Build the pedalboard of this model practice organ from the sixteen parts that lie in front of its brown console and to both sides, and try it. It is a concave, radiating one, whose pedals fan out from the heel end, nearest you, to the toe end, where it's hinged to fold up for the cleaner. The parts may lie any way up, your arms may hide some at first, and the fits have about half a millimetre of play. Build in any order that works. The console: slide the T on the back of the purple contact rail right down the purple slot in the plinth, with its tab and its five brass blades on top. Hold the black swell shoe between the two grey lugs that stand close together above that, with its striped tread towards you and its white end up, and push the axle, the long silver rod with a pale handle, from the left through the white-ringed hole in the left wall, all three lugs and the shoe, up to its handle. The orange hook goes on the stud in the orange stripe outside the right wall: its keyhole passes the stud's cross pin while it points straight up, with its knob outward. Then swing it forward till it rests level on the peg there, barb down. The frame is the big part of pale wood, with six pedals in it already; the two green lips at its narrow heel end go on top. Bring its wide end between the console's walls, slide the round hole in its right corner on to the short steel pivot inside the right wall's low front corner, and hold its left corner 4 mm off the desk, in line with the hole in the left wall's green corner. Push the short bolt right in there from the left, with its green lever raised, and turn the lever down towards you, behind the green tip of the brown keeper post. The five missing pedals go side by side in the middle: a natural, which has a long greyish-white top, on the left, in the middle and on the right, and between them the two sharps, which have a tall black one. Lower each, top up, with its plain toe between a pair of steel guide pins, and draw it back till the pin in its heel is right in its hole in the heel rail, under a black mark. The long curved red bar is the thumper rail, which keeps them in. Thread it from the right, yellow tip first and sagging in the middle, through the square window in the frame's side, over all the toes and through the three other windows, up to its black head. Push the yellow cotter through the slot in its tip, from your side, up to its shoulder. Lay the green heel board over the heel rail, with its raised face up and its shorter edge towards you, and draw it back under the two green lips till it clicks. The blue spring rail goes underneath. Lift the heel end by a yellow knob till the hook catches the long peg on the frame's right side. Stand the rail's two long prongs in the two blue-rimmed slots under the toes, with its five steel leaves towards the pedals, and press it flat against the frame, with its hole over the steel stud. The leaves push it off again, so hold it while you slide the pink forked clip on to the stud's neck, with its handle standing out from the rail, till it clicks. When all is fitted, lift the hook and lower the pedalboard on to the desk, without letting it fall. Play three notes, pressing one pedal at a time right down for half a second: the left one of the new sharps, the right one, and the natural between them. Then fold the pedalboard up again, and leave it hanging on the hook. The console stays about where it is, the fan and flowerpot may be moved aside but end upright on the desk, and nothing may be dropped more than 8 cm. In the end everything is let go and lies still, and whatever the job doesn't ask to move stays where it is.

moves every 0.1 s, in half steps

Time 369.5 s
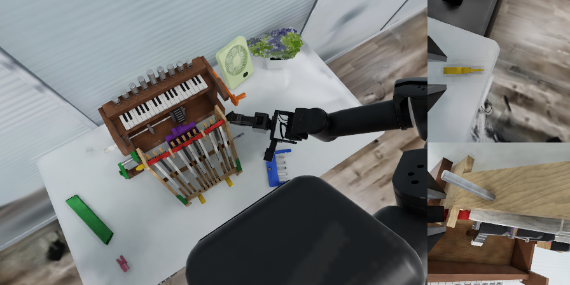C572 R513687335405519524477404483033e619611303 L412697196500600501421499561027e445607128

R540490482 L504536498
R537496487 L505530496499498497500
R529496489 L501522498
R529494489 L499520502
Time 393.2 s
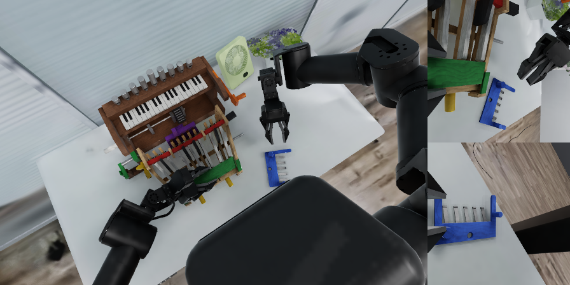C572 R554688314525568431404528493033e593603320 L497688285574550544552498415038e431639180

L504506500
L501504498
L498502496
L499502495
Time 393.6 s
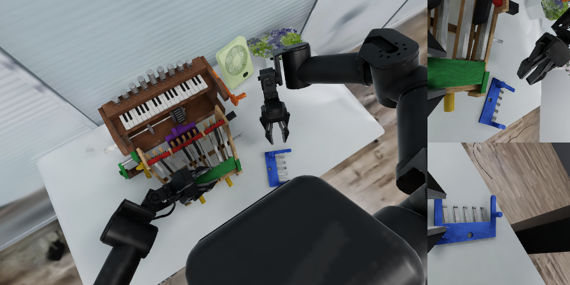C572 R554688314525568431404528493033e593603320 L497688285574550544552498415038e431640180

L501502494
L503502490
L505502487
L509502484
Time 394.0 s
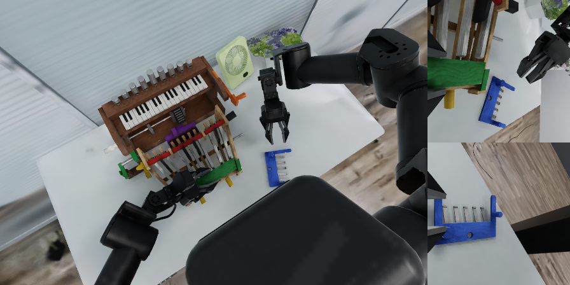C572 R554688314525568431404528493033e593603320 L498688284574550544552499415038e431639179

L510504483
L507504488
L505504487
L506502485
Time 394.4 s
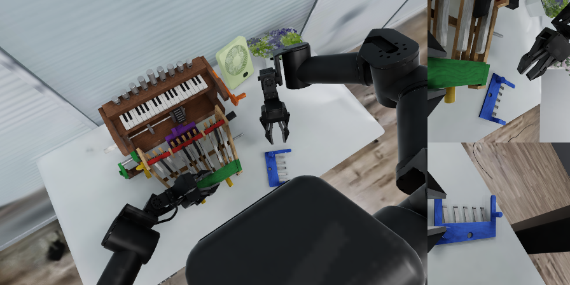C572 R554688314525568431404528493033e593603320 L499688282574550545552499415038e431639178

L505502487
L504502493
L503502495
L503502495
L503502495
L503502495
L503502495
L503502495
L503502495
L502502497
L502502497
L503502495
L503502495
L502502497
L502502497500500500514
